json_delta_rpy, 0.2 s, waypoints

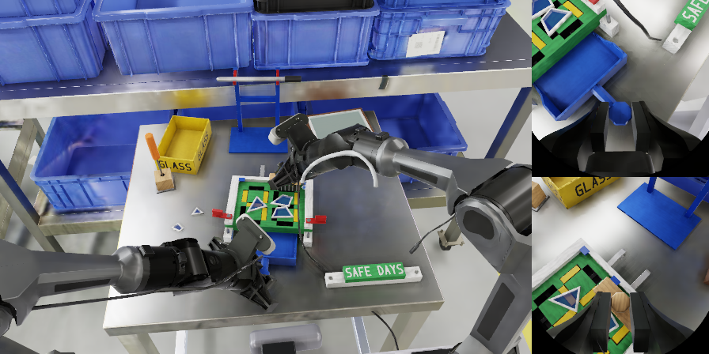R 394 -55 92, 52 37 -77, 60 -80 1, 18. L 191 6 36, 35 -48 -80, -81 -58 -1, 24. Camera -196 19 736, 67 -4 -75, -7 -100 -2

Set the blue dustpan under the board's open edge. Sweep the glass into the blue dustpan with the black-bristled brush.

{"right": {"grip": 0.00}, "left": {"position": {"x": 0.1, "y": 0.0, "z": -0.2}, "rotation": {"roll": 0.0, "pitch": 0.0, "yaw": 0.1}, "grip": 0.65}}
